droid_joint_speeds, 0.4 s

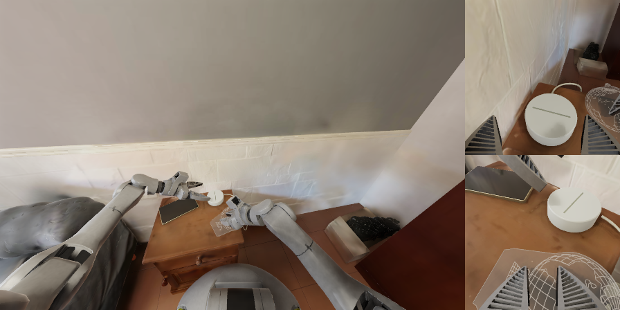R joints -48 -17 -34 -116 -4 -65 25, 468 68 21, 42 51 -75, 77 -64 0, 39. L joints 35 38 10 -75 -8 13 -64, 595 194 86, 41 -71 -57, -87 -50 0, 119. Base. Camera 44 25 697, 84 0 -54, 0 -100 0

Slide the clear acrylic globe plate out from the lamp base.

[-0.06, -0.03, 0.05, -0.05, -0.05, -0.01, 0.07, 0.67, 0.00, 0.00, 0.00, 0.00, 0.00, 0.00, 0.00, 0.01, 0.000, 0.000, 0.000]
